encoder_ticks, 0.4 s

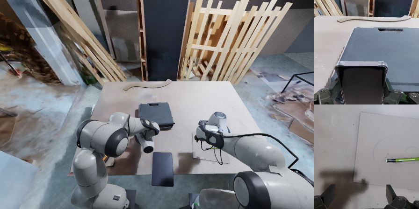R joints -3 -14 0 -153 0 138 -5, 403 -324 180, 0 0 -100, 2 -100 0, 88. L joints -5 19 -19 -139 134 134 -157, 573 153 115, 86 15 -48, 18 -98 0, 76. Camera -58 35 1109, 67 2 -74, 5 -100 2
2009,1883,2046,304,2049,3616,1997,88,1995,2261,1836,461,3576,3572,263,76

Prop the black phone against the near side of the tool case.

2009,1883,2046,304,2049,3616,1997,88,2000,2260,1837,465,3570,3587,275,88
